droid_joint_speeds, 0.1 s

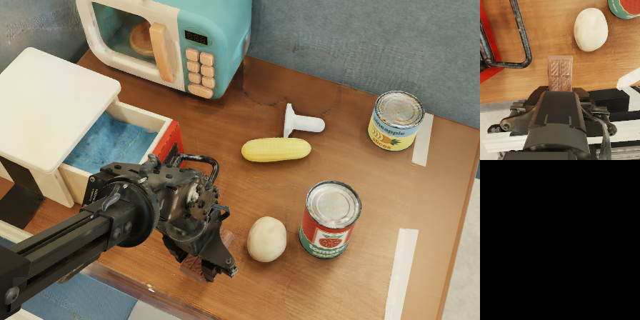R joints 1 -10 52 -2 42 7, 195 -6 58, 3 0 -100, -10 -100 0, 30. Camera 8 -147 593, 50 25 -83, 44 -90 0

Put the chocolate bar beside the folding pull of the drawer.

[-0.01, 0.24, 0.07, -0.01, -0.32, 0.01, 1.00]
